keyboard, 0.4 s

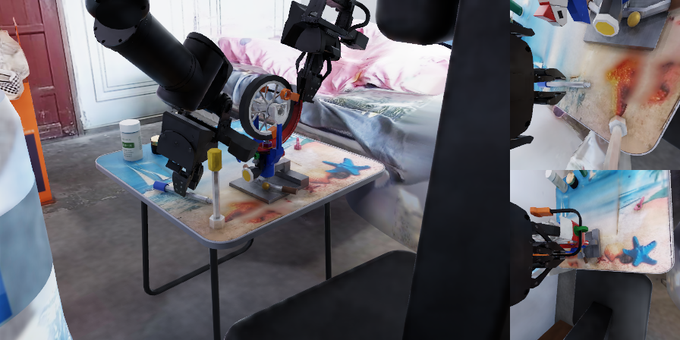R 108 242 951, -27 93 -24, 64 -1 -77, 5. L -152 432 892, -25 96 13, -47 -1 -88, 25. Camera 461, 0 40 92, 100 0 0

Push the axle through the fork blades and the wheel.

R> x5 L> d6 r19 s3
